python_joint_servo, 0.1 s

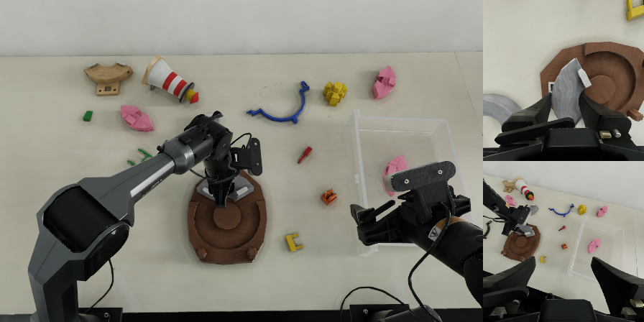R joints 17 43 -53 0 66 0, 187 -243 283, 60 17 -79, 27 -96 1, 98. L joints -39 119 -86 -4 58 52, 314 24 60, 1 -7 -100, -100 -1 -1, 46. Camera 9 -10 834, 42 -1 -91, -1 -100 0
right.servo_j([0.297, 0.744, -0.920, 0.007, 1.145, -0.003])
right.gripper.move(0.098)
left.servo_j([-0.675, 2.072, -1.505, -0.067, 1.018, 0.909])
left.gripper.move(0.046)

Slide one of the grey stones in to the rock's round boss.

left.servo_j([-0.678, 2.076, -1.507, -0.078, 1.016, 0.909])
left.gripper.move(0.034)
